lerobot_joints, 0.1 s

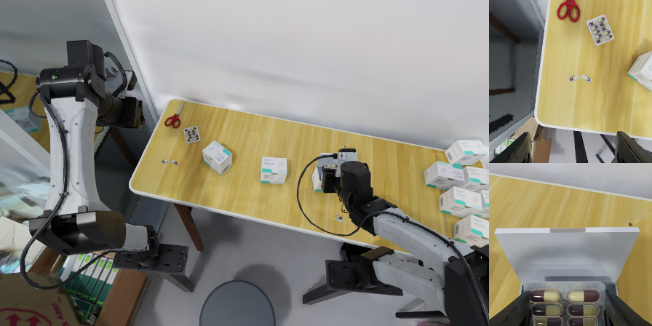R joints 27 61 19 7 17 11, 297 -214 100, 83 10 -55, 12 -99 1, 49. L joints 14 77 97 -84 6 12, 271 355 301, 44 -1 -90, 0 -100 2, 56. Camera -156 41 862, 51 2 -86, 9 -100 2
{"right_j1.pos": 26.9, "right_j2.pos": 61.1, "right_j3.pos": 19.2, "right_j4.pos": 7.3, "right_j5.pos": 16.9, "right_j6.pos": 10.7, "right_grip.pos": 50, "left_j1.pos": 13.6, "left_j2.pos": 77.1, "left_j3.pos": 96.8, "left_j4.pos": -84.3, "left_j5.pos": 6.5, "left_j6.pos": 11.5, "left_grip.pos": 57}

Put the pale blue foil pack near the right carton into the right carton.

{"right_j1.pos": 26.9, "right_j2.pos": 63.9, "right_j3.pos": 16.0, "right_j4.pos": 13.7, "right_j5.pos": 16.9, "right_j6.pos": 10.9, "right_grip.pos": 46, "left_j1.pos": 13.6, "left_j2.pos": 77.1, "left_j3.pos": 96.8, "left_j4.pos": -84.3, "left_j5.pos": 6.5, "left_j6.pos": 11.5, "left_grip.pos": 57}
